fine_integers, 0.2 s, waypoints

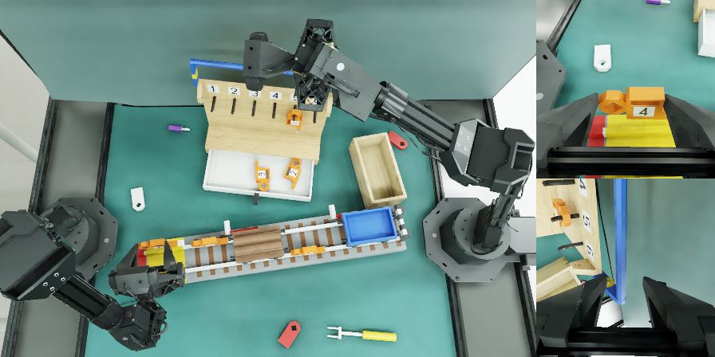R 263 -72 342, 50 -6 -86, 86 -10 51, 34. L -27 272 85, 92 10 -38, 11 -99 1, 60. Camera -198 26 1035, 33 -2 -94, -1 -100 1
26292,-7241,34227,20145,17968,4871,3354,-2712,27208,8456,-25571,-1503,-17216,5959

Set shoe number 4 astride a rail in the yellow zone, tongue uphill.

26245,-7223,34158,20125,18001,4938,3394,-3229,26967,7806,-25418,-1745,-17537,1835
